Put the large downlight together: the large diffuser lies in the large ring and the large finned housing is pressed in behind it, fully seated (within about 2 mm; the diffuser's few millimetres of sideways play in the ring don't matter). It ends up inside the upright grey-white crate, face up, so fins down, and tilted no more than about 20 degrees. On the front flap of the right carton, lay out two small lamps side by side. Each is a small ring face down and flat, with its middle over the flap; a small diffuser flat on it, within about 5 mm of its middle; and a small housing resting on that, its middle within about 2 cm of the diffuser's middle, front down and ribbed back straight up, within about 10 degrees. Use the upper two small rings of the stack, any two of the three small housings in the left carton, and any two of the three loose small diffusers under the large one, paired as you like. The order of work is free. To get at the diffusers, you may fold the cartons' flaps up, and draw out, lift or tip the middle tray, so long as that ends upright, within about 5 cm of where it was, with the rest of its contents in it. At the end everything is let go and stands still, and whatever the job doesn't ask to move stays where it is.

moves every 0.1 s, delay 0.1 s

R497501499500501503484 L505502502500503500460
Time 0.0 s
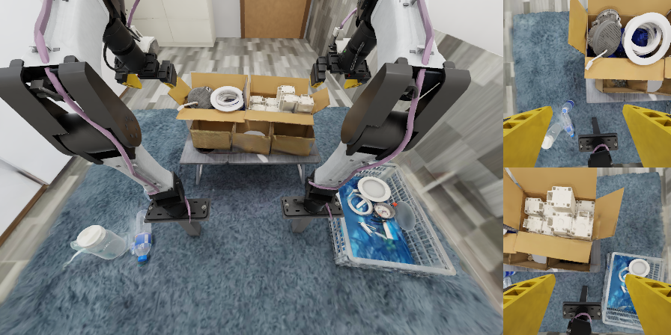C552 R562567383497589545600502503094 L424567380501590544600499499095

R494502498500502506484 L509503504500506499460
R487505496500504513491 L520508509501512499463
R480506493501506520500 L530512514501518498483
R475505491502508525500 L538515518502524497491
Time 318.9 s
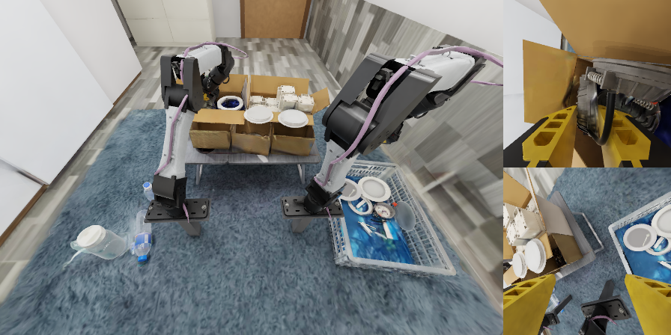C552 R590590361482585549578543454094 L437604434431568526572566519025

L497507498497500500476
L497507498497500500490
L497507498497500500490
L497507498497500500490
L497506498
L496506498
L496505497
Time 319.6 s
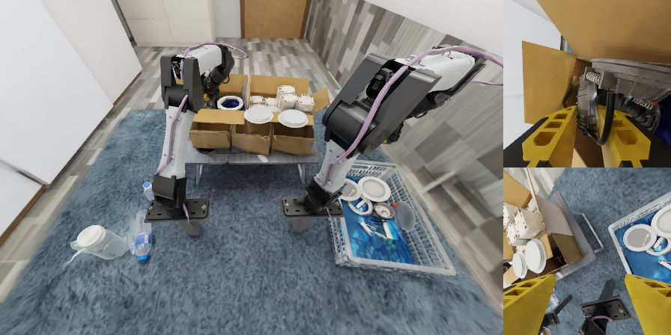C552 R590590361482585549578543454094 L437604434431568526572567518025

L496505497
L496504497
L495504497
L495504497
L495504497
L495504497
L495504497
L495504497
L495504497
L495504497
L495504497
L495504497
L496499497
L496494496500499500490
L498482495502499500490
L499470493504499500490
L500459492506502502490
L502448491508505504490
L504440491509512508490
L505435492511517512490
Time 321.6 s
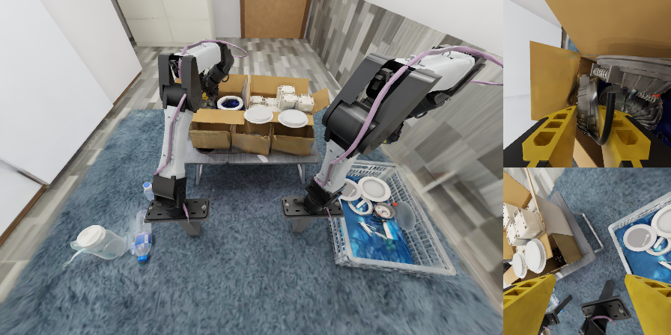C552 R590590361482585549578543454094 L437600432431568527572567516025

L508438494512521516490
L510441497514522517490
L512449497516522517490
L514455496518522516490
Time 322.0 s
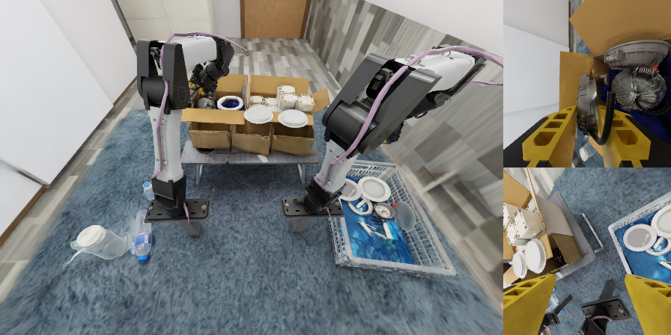C552 R590590361482585549578543454094 L439590427431559543566575503025

L516458494520521515490
L519456494522521513490
L520454494523521512490
L520453493524521512490
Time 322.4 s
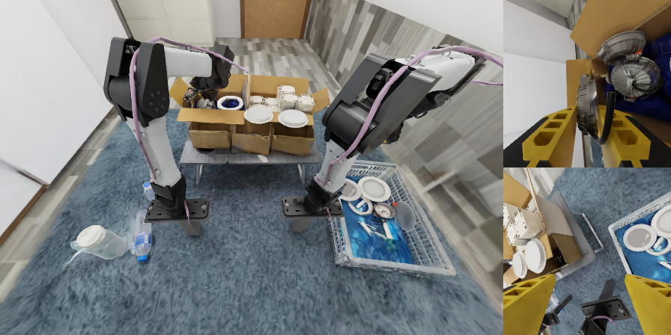C552 R590590361482585549578543454094 L442588421437546563554584492025

L520453492524521511490
L521453491524521510490
R500494497502500498500 L523452490524522509490
R500489494504500496500 L525452489523523508490
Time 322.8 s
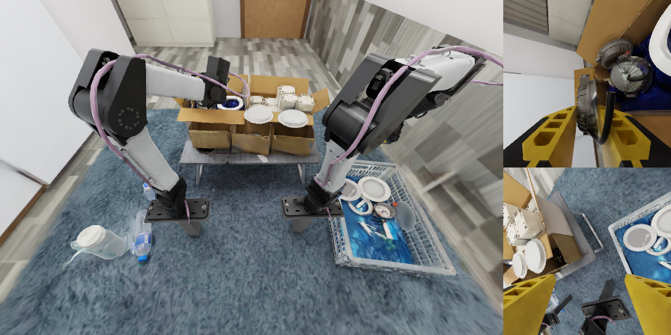C552 R590590361483585549578543454094 L446586415448531579540591491025

R496478489509500492500 L526452488523524508490
R491469485512500490500 L526453487523525508490
R476469491512500492500 L525454487522523507490
R464474500509500496500 L524455487521522506490
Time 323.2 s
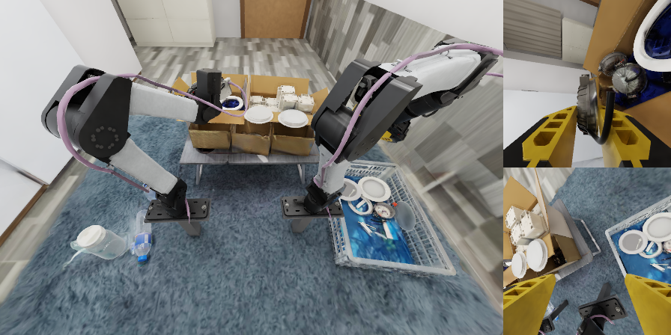C552 R589584357492583555581538455094 L450583409464517592526596492025

R460482506507500501500 L523456489520520504490
R458489509504502505500 L521458488519519503490
R459494509502504508500 L521461487518518503490
R458496510500506508500 L521462486517518503490
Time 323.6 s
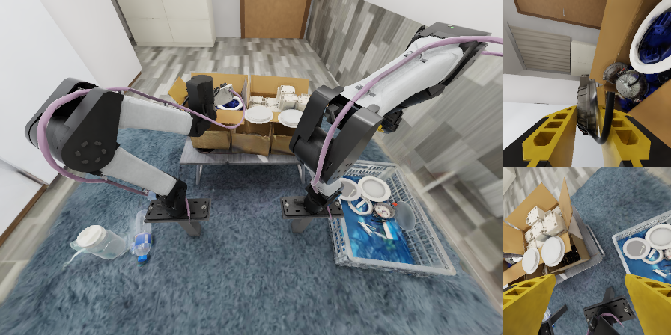C552 R576576358495579562584537461094 L454580405479507597517598497026

R473499507499508506500 L518464488516515501490
R477498508499510505500 L518464488516516501490
R478498509499512505500 L518465486516516502490
R471496513499510504500 L518466484516517503490
